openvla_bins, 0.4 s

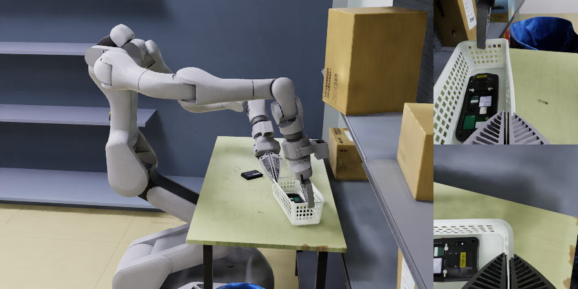R 306 193 1594, 27 89 35, 15 32 -93, 3. L 213 126 1778, 17 83 -54, -99 12 -12, 2. Camera 813, 0 -94 -34

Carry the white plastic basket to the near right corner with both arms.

111 104 114 128 128 128 0 111 104 114 128 128 128 1
